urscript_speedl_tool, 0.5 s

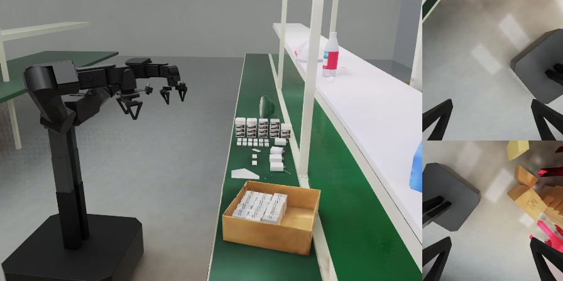R -331 451 1551, 5 100 1, 50 -2 -87, 99. L -204 552 2165, 11 99 -13, -75 0 -66, 99. Base. Camera 807, 0 34 94, 100 0 0

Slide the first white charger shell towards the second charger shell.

speedl(in_tool([-0.002, 0.000, -0.013, 0.02, -0.03, -0.02]), a=5) # right
rq_move(2) # right
speedl(in_tool([-0.004, 0.001, 0.004, -0.02, -0.02, -0.01]), a=5) # left
rq_move(2) # left
set_base([0.000, 0.000, 0.000])
